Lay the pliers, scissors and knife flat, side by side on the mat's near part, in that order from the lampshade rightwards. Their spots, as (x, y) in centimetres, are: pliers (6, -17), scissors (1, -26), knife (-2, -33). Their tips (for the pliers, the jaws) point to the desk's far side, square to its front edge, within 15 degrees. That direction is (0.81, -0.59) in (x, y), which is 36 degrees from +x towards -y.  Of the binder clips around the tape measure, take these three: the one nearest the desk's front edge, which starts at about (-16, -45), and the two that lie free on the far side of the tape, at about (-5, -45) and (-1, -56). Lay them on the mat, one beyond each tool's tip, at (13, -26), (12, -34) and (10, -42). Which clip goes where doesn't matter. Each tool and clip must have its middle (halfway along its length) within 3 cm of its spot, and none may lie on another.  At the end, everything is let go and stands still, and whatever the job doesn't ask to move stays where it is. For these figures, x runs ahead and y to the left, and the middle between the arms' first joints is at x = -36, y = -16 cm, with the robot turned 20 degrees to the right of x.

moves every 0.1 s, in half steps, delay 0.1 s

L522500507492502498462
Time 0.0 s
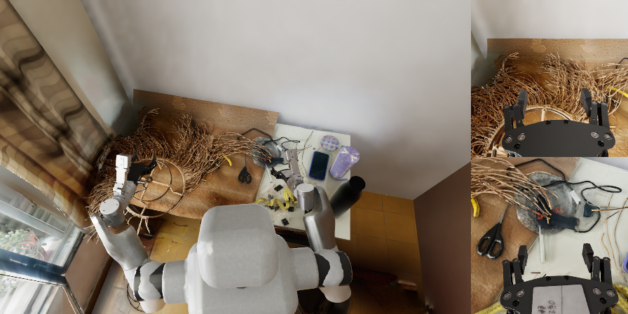C560 R550771393481560578597501524070e586760272 L412734384516526595599500484070e432761263

L541502516484504493462
L559500523480508491473
L567504528478508491492
L561504525480508493500
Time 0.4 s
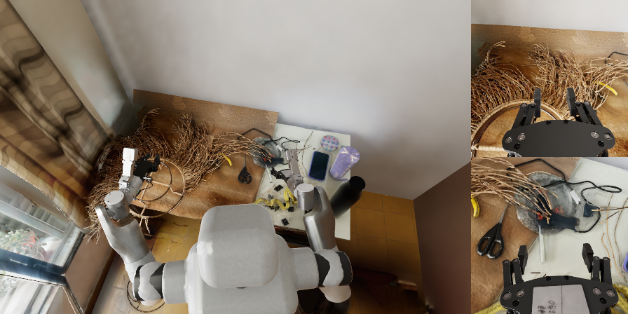C560 R550771393481560578597501524070e586760272 L421736387520537591598492482033e429761269

L559514525488506495500
L533510514490500497500
L543518514484500495500e373444481
L543526516476498499500e364436499
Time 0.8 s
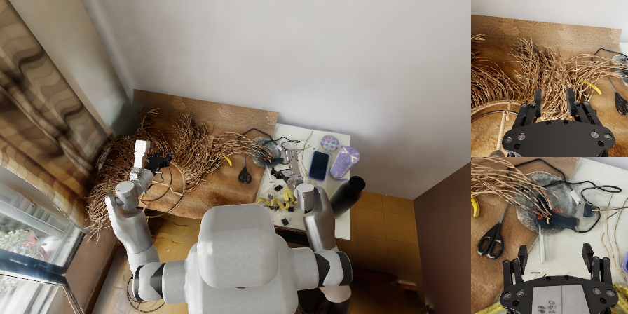C560 R550771393481560578597501524070e586760272 L431737391525541588597486479033e426759274

L561548519472494503500e403448521
L569564522470488504500e450468539
L577570522470486506500e493488554
L557550515480492505500e500492540
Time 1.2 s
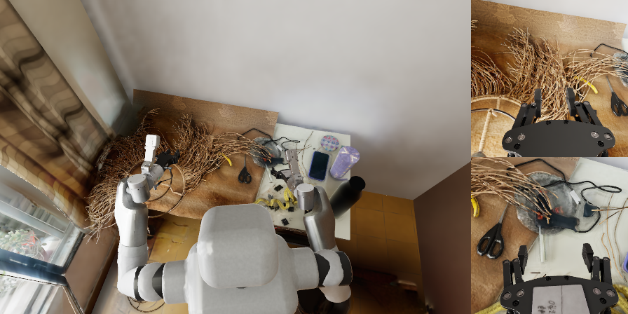C560 R550771393481560578597501524070e586760272 L437741394522549585597484484033e414754275

L557542515486494503500
L551542519488492503500
L563546521486492501500
L541528514492494500500e515500527
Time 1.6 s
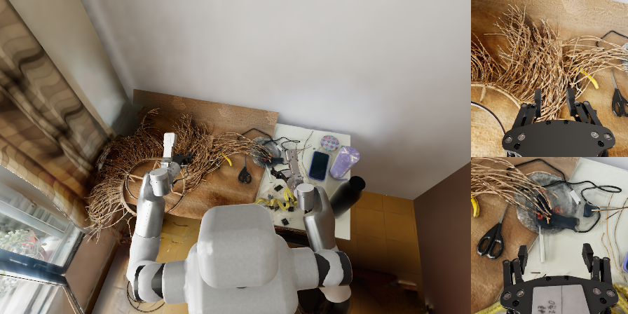C560 R550771393481560578597501524070e586760272 L448751398514560579599486493033e420755283

L543528512492496500500e507494526
L537540518488490505500
L559546521486490501500
L541526512492494500500e513494529
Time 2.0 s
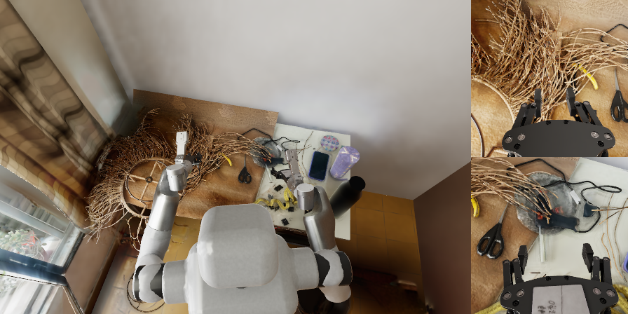C560 R550771393481560578597501524070e586760272 L457760401507567574599488502033e427756290

L539528512492494502500e500488530
L537540520488490505500
L559548521486492503500
L539528512492496502500
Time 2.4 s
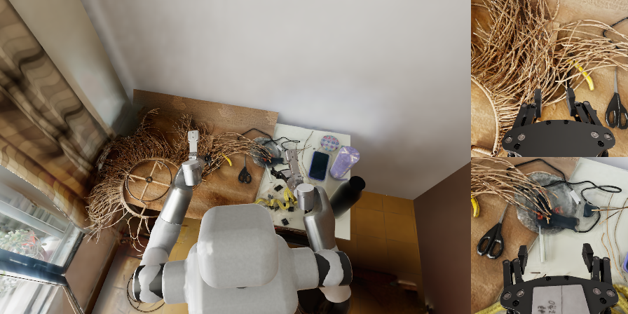C560 R550771393481560578597501524070e586760272 L465767405501572569599490510033e433755297

L537528512492494502500e517488529
L541538518488488501500e526484539
L557546521486490503500
L537528514492494502500
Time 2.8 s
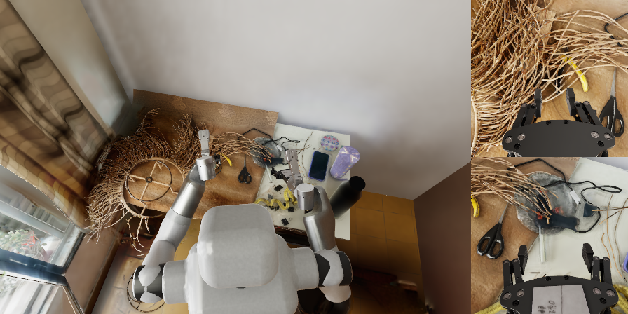C560 R550771393481560578597501524070e586760272 L474775408496577563598492517033e439753303

L537528512492494502500
L541538518488490503500
L555544517486492503500e542474542
L535528512492494502500e518476533
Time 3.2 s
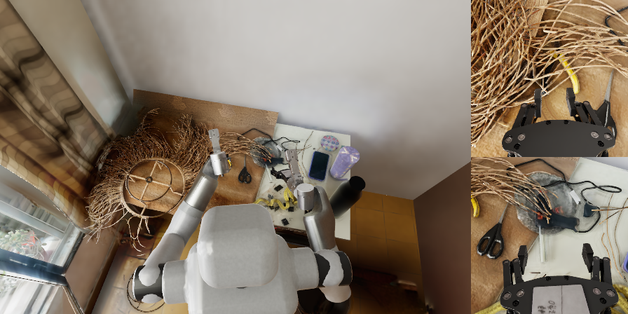C560 R550771393481560578597501524070e586760272 L482782410491582557597495523033e448751309

L523520511494494504500
L523522511494494504500
L528520509494496502500
L522518509494496502500
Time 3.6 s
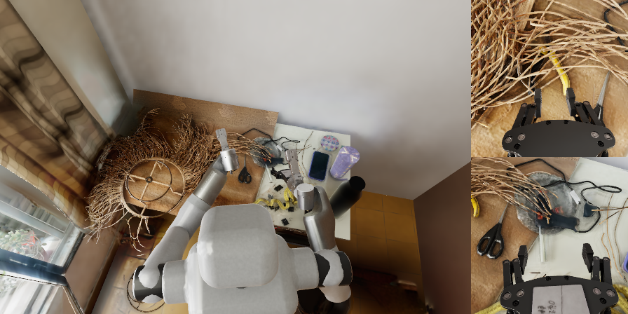C560 R550771393481560578597501524070e586760272 L488787413487584552596498527033e453746314

L516514509e503478524
L514510507498498500500e493478524
L504506506498496502500
L506508506
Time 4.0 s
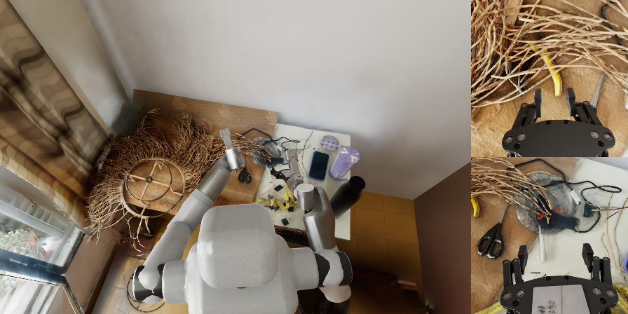C560 R550771393481560578597501524070e586760272 L491790414486586549596499530033e454743318

L512508505498498502500
L510508505e499480520
L510504503498498500500e491480520
L496500506
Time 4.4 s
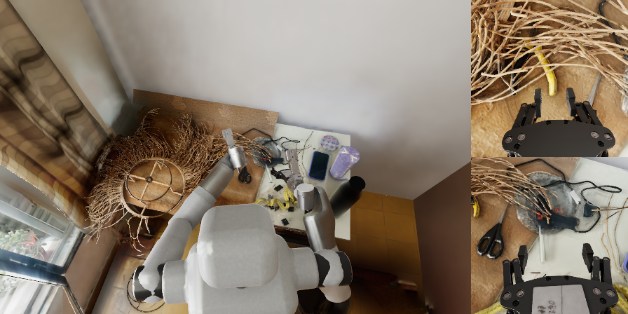C560 R550771393481560578597501524070e586760272 L494792414485587548595499531033e455741320

L494500504
hold
hold
hold
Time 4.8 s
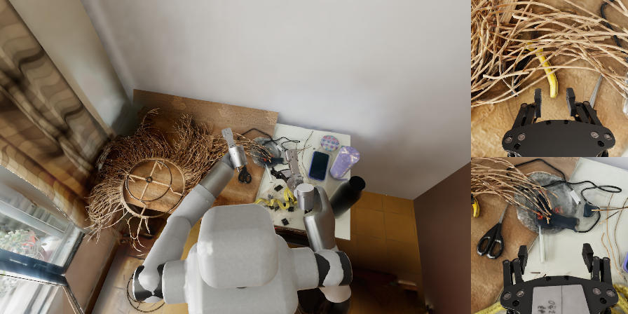C560 R550771393481560578597501524070e586760272 L493792415485587547595500531033e455739321

hold
L500506502
L500510502
L500512502500502502500
L502512502e487490509
L502512502e485486513
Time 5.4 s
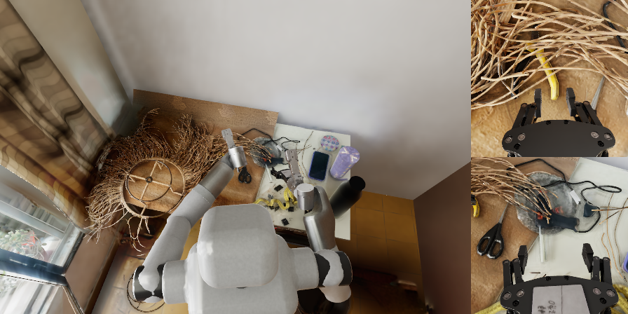C560 R550771393481560578597501524070e586760272 L493794415485587547595500531033e454739322

L494510506
L496512504
L500514502
L502508502
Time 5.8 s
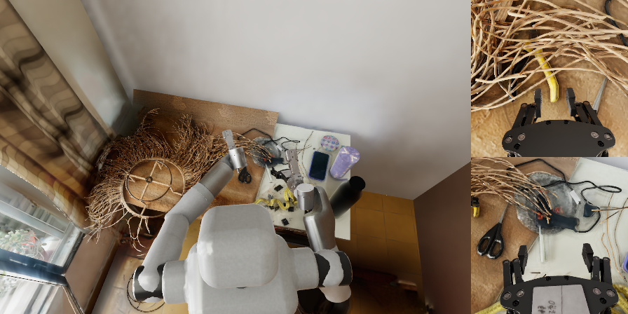C560 R550771393481560578597501524070e586760272 L493796416484587547595500531033e453737323

L502508500e489488509
L502510500e485488511
L494510504
L498512502
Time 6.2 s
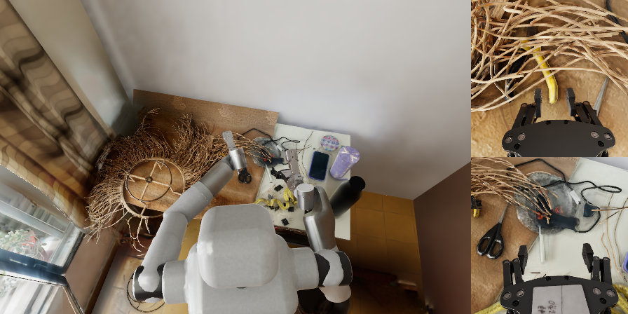C560 R550771393481560578597501524070e586760272 L493799416485587547595500531033e452736325

L500512500
L502512500
L502514498e494492506
L502516496e492492508
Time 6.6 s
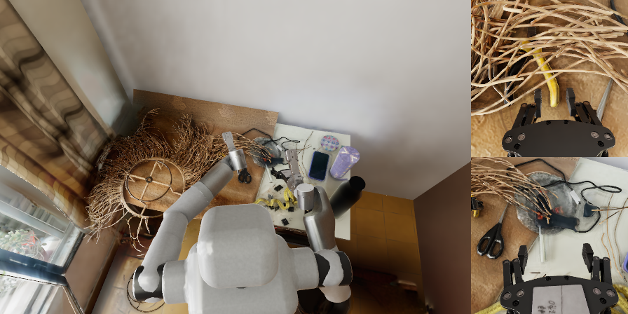C560 R550771393481560578597501524070e586760272 L493801416485587547595500531033e452735325

L496512502
L498512502
L500514500
L502514500
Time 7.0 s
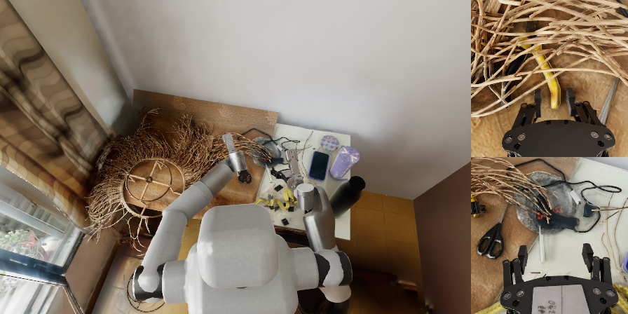C560 R550771393481560578597501524070e586760272 L493804416484587548595500531033e452734326

L502514498
L502510498e494492506
L500500500
L500500500500500500500
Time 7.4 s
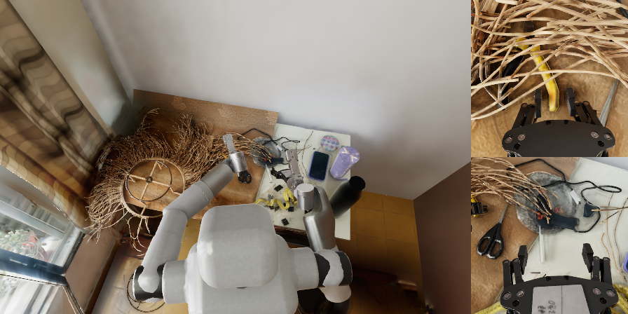C560 R550771393481560578597501524070e586760272 L493805416485586548595500531032e452734326

hold
hold
hold
L500502498500500500468
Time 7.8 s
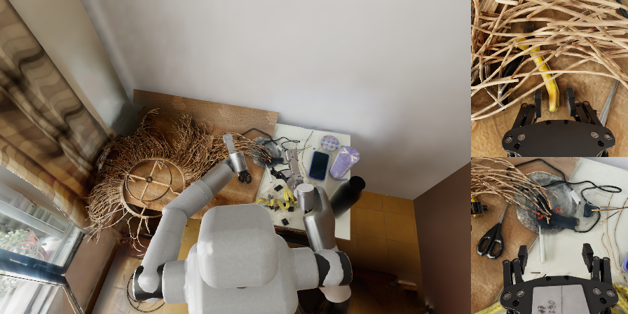C560 R550771393481560578597501524070e586760272 L493805417485586548595500531032e452733327

L500502498500500500468
L502500500500500500480
L502500500500500500488
L502500500500500500488
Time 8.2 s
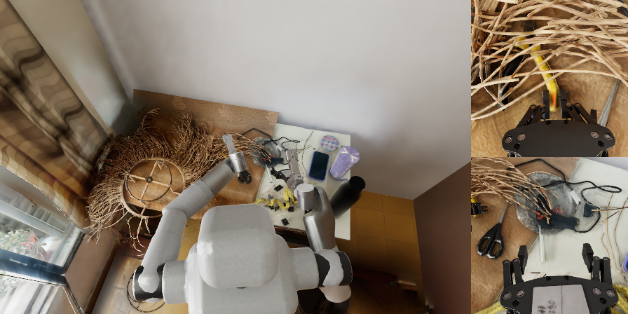C560 R550771393481560578597501524070e586760272 L493805416484586548595500531013e452733326

L502500500500500500488
L500486500
L500470500
L502476502
L500488504
hold
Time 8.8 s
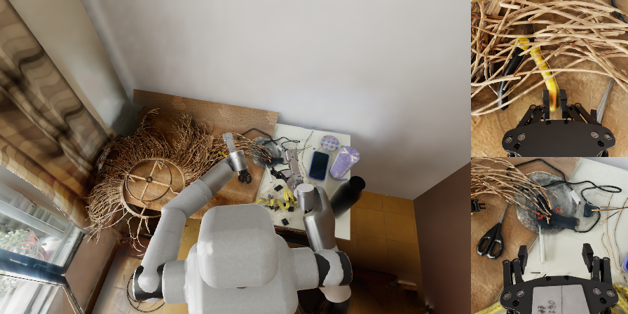C560 R550771393481560578597501524070e586760272 L494802416484586548595500531013e450733327

hold
L507496476500506500490
L515492453500514500490
L511494435500520500490
L502494428500520500490
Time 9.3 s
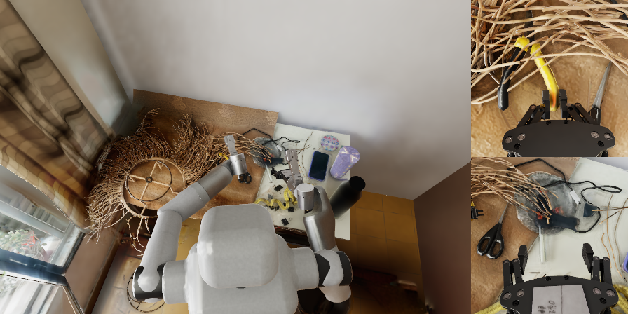C560 R550771393481560578597501524070e586760272 L495800410487586549597500525013e446735325

L498494424498520500490
L501498452498512500490
L484498457500512500490e445496487
L469496446500518500490e423492480
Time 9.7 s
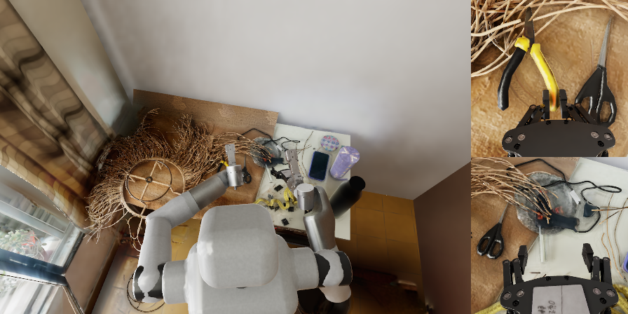C560 R550771393481560578597501524070e586760272 L495799398493587549599500514013e435739319

L455494440502520500490
L472498458500514500490
L472500456500514500490
L469496448500518500490
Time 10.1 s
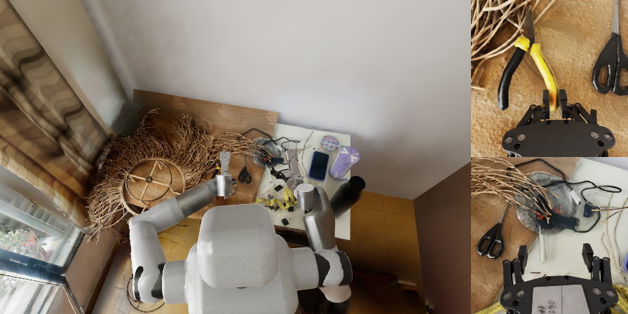C560 R550771393481560578597501524070e586760272 L489799389498587550600500504013e422738315

L455498438500518502490
L470498458500512500490e449478479
L470498456498514500490e449474479
L465492450500518502490
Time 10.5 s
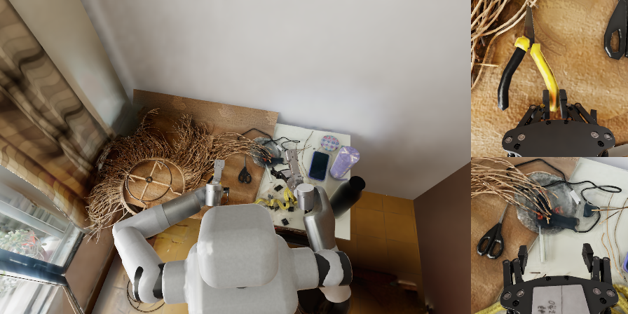C560 R550771393481560578597501524070e586760272 L482798378505587550600499491013e409735308

L455494442500520502490
L472500458500512500490
L468500456500512500490
L467498446500518500490
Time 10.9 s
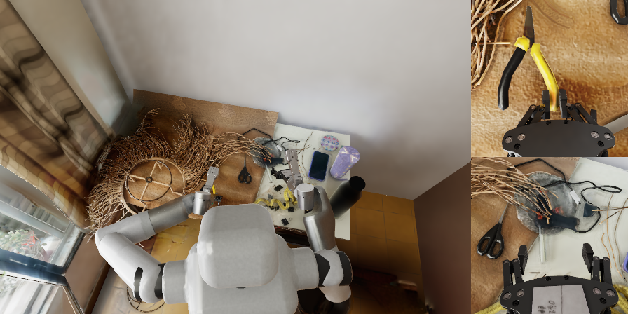C560 R550771393481560578597501524070e586760272 L476797369510586549598500480013e399730301

L457500442500516502490
L470500456498512502490
L480514469498508502490
L487522481
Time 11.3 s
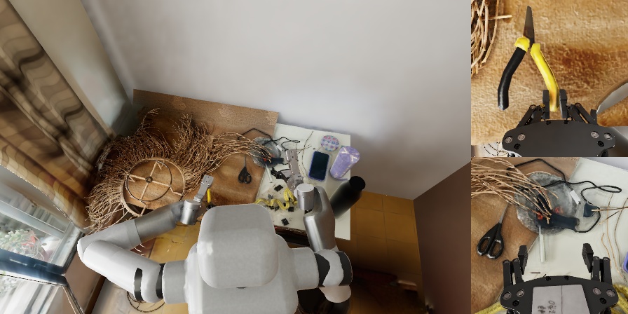C560 R550771393481560578597501524070e586760272 L470797360515587548595500470013e391724293

L489528481498502500490
L491524485
L489520489500502500490
L492516492
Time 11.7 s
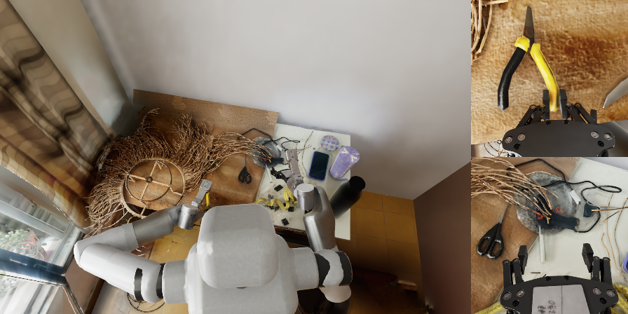C560 R550771393481560578597501524070e586760272 L468801357516587547595500468013e389724291

L492514492
L492512494
L492512494
L492512494500502502490
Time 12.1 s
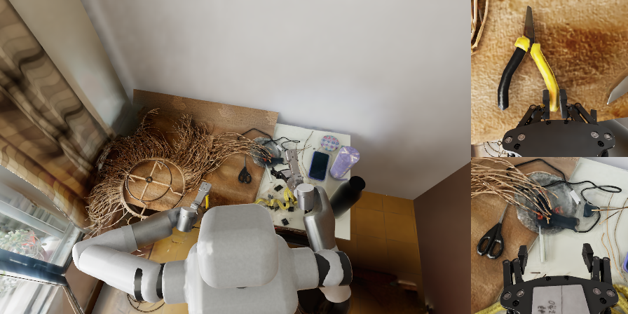C560 R550771393481560578597501524070e586760272 L467804355517587547594500467013e389724289

L496510496
L496506498
hold
hold
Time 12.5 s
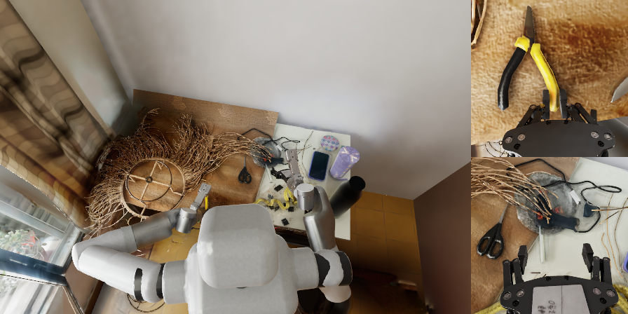C560 R550771393481560578597501524070e586760272 L467805355516587547594500466013e389724289

hold
L498500498500500500534
L498498500500500500534
L502472502500500500527
L504450500498500500509
L523444527500498498500
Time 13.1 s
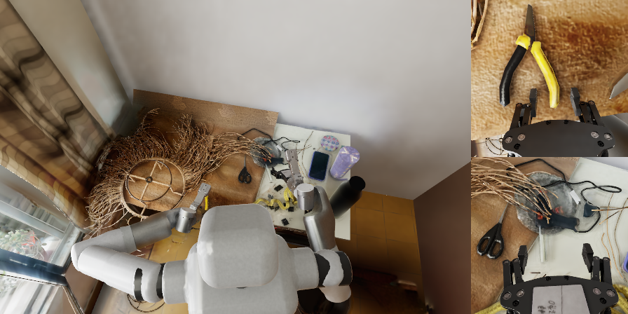C560 R550771393481560578597501524070e586760272 L466804354516587546594500466044e388723289

L540456546500494500500
L547462551
L549478553500494498500
L549492559500492500500
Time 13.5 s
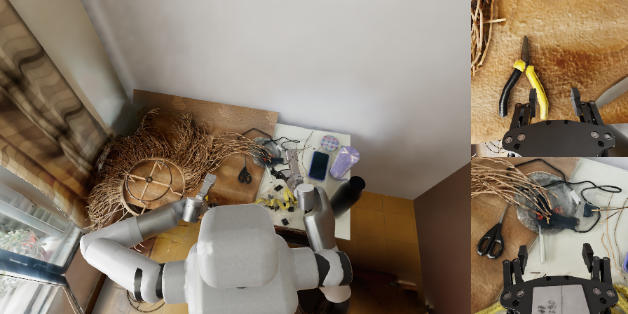C560 R550771393481560578597501524070e586760272 L473795361514588545595500470045e393726297

L553496559498492500500e561536553
L536496538e538522532
L534498536500494498500
L542500546498492500500
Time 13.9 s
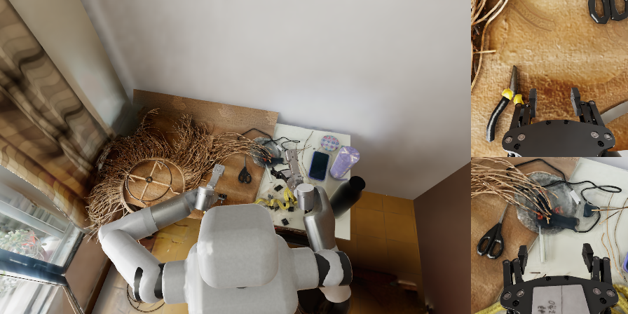C560 R550771393481560578597501524070e586760272 L481794371512589545597500474045e403731306

L555496555498492500500
L534494538
L534496536498494500500
L542500546496492500500e554490547
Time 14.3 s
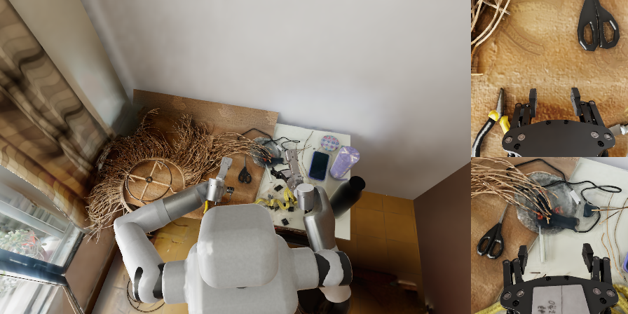C560 R550771393481560578597501524070e586760272 L489795379509589544598500479045e413733314

L555496557498492500500e565486554
L532496540
L534498536500496500500
L542502544498492500500
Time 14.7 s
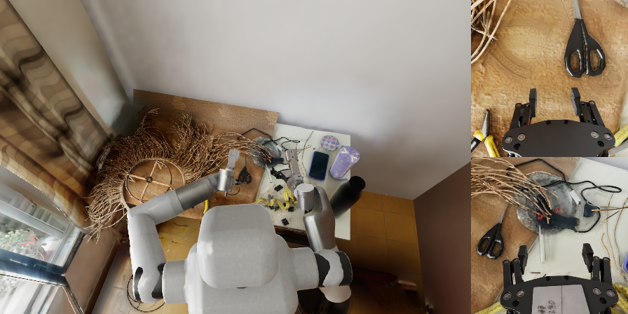C560 R550771393481560578597501524070e586760272 L497795387507590543599500484045e423731322

L550498549498492500500e568478540
L534496536e544474532
L522496533500496502500
L522498529
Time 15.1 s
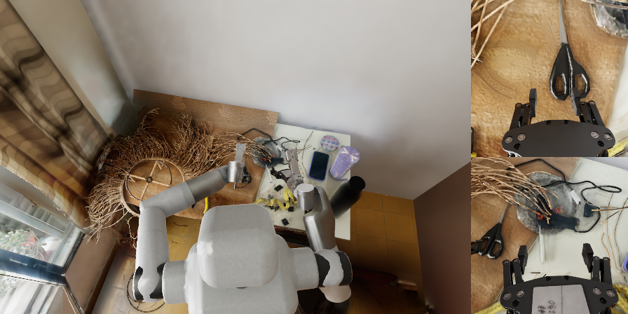C560 R550771393481560578597501524070e586760272 L504795395505591542599500488045e433728327

L527496525498496500500
L521498521
L517498517
L513498515500498500500e519476515
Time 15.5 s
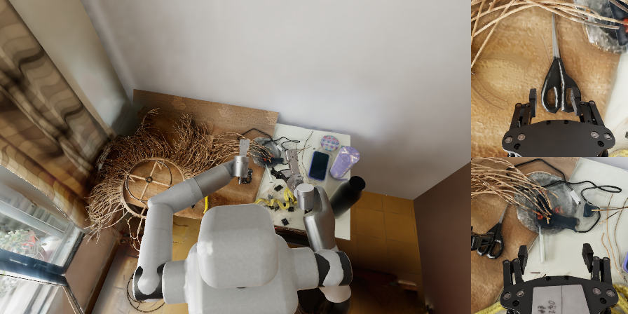C560 R550771393481560578597501524070e586760272 L509795399504591541600500490045e440727330

L511496513e517472517
L507494514500498502500
L509498513
L511498511
